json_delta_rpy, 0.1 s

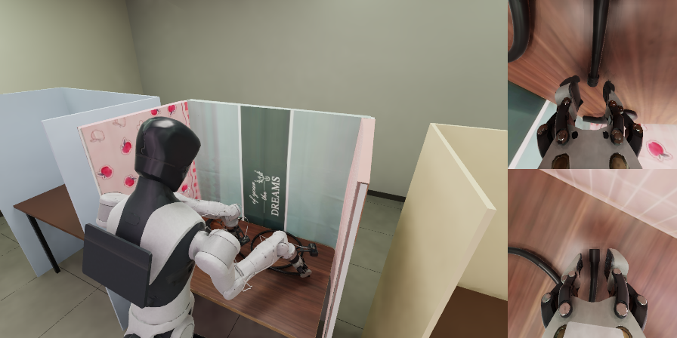R 462 -458 35, 28 -55 -78, -89 -45 0, 41. L 491 5 34, 17 7 -98, -88 46 -12, 39. Camera -482 -602 1079, 81 39 -44, 43 -90 0

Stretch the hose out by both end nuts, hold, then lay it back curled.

{"right": {"position": {"x": 1.1, "y": -1.0, "z": -2.2}}, "left": {"position": {"x": -1.4, "y": -0.9, "z": -4.1}, "rotation": {"roll": -0.3, "pitch": 0.3, "yaw": 0.2}, "grip": 0.31}}
